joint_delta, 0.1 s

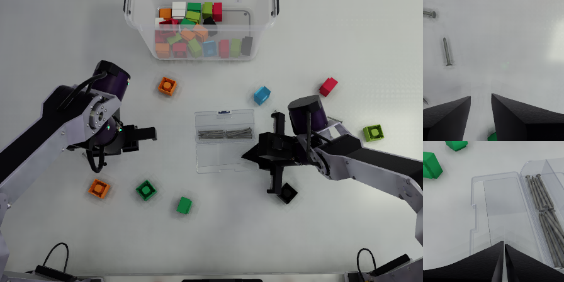R joints 24 105 39 3 -36 -51, 267 -63 14, 10 68 -72, 99 -12 2, 0. L joints -17 101 63 -53 0 -24, 279 199 57, -2 0 -100, 10 -100 0, 20. Camera 119 6 751, 24 1 -97, -3 -100 -2

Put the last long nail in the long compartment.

R500505496495504503501 L605448444508499369501
